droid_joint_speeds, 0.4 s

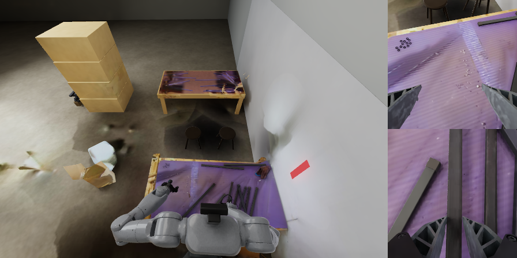R joints -90 -58 32 -74 82 4 -43, 253 -205 55, 32 -11 -94, -32 -95 0, 20. L joints 96 -25 -52 -100 -63 20 11, 354 287 230, 54 -17 -83, -28 -96 2, 83. Camera -58 67 1539, 63 4 -78, 5 -100 -1

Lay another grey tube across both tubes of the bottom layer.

[0.29, -0.09, -0.33, 0.04, -0.34, 0.42, 0.20, 1.00, 0.00, 0.00, 0.00, 0.00, 0.00, 0.00, 0.00, 0.00]
